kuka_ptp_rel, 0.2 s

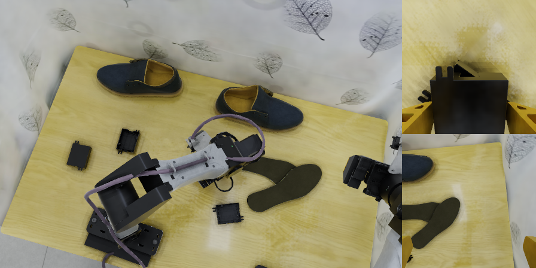R joints -13 76 98 -84 -6 -10, 274 -274 315, 48 0 -88, -1 -100 -1, 94. L joints -42 102 61 -53 -12 -98, 238 63 33, 10 19 -98, 83 -56 -2, 59. Camera 29 23 1051, 27 9 -96, 32 -95 0

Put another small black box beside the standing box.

L: PTP_REL {A1 -0.06, A2 -0.35, A3 0.18, A4 -0.18, A5 -0.17, A6 -0.33}
L: GRIP(87.8)
